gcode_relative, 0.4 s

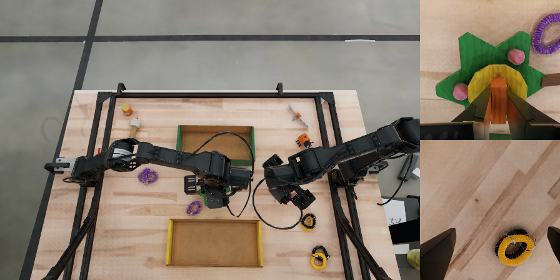R -50 -221 93, -1 16 -99, 78 62 9, 80. L -52 8 79, 0 0 -100, -7 100 0, 12. Camera -301 6 1047, 41 1 -91, 0 -100 -1

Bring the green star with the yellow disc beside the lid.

T1 G91 G1 X0.4 Y-6.8 Z1.8 A-0.4 B-0.7 C0.0 S80.4
T2 G91 G1 X1.8 Y-5.6 Z-4.3 A0.1 B0.0 C-1.7 S0.0
